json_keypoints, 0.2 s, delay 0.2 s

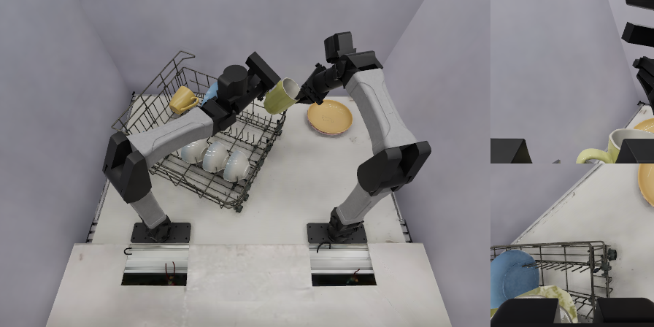R 363 -152 285, 51 33 -80, -41 -73 -56, 4. L 404 -55 347, 78 -62 0, -56 -71 -43, 25. Camera -191 10 855, 49 0 -87, 0 -100 0
{"right": {"points": [302.3, -191.3, 381.0, 367.8, -143.1, 292.1, 358.1, -160.5, 278.7]}, "left": {"points": [310.1, 19.6, 347.8, 391.6, -70.7, 337.8, 416.9, -38.8, 357.0]}}

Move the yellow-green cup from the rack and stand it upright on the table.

{"right": {"points": [299.6, -199.5, 394.5, 370.0, -152.7, 308.8, 361.9, -166.6, 296.9]}, "left": {"points": [271.3, 64.0, 332.5, 350.8, -25.2, 307.4, 377.9, 4.8, 327.2]}}
